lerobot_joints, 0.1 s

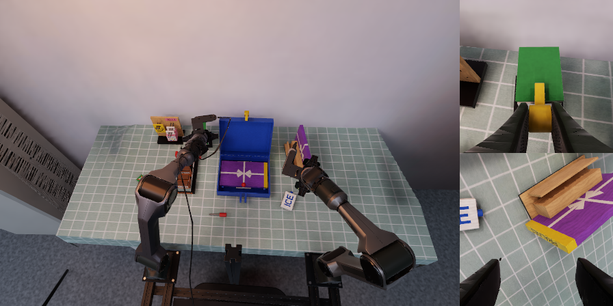R joints 26 74 -51 -26 51 -29, 291 -228 186, 47 -15 -87, 81 -32 49, 58. L joints -20 114 -78 48 23 -68, 507 176 130, 70 7 -71, 12 -99 1, 16. Camera -126 20 1053, 50 3 -86, 2 -100 -2
{"right_j1.pos": 26.1, "right_j2.pos": 74.2, "right_j3.pos": -50.8, "right_j4.pos": -26.2, "right_j5.pos": 50.7, "right_j6.pos": -28.8, "right_grip.pos": 58, "left_j1.pos": -20.1, "left_j2.pos": 113.8, "left_j3.pos": -77.6, "left_j4.pos": 47.8, "left_j5.pos": 23.0, "left_j6.pos": -68.2, "left_grip.pos": 16}

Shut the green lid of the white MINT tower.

{"right_j1.pos": 26.1, "right_j2.pos": 74.2, "right_j3.pos": -50.8, "right_j4.pos": -26.2, "right_j5.pos": 50.7, "right_j6.pos": -28.8, "right_grip.pos": 59, "left_j1.pos": -20.3, "left_j2.pos": 114.2, "left_j3.pos": -77.4, "left_j4.pos": 48.4, "left_j5.pos": 23.0, "left_j6.pos": -69.4, "left_grip.pos": 11}
